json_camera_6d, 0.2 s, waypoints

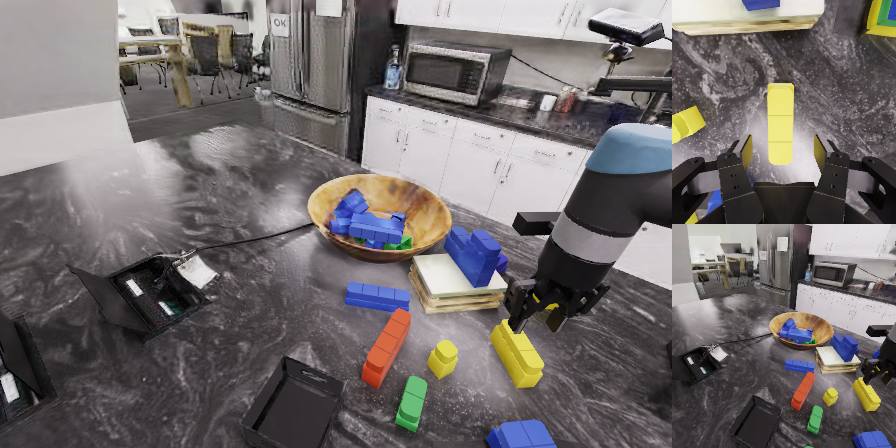R 312 154 507, -4 82 57, 100 -1 10, 55. Camera 509, 4 -82 -57
{"arm": {"position": [0.312, 0.154, 0.507], "rotation": [-0.088, -0.568, 0.818, 0.995, -0.015, 0.096], "gripper": 0.055}}

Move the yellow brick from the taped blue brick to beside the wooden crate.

{"arm": {"position": [0.311, 0.147, 0.502], "rotation": [-0.086, -0.572, 0.816, 0.995, -0.012, 0.097], "gripper": 0.055}}
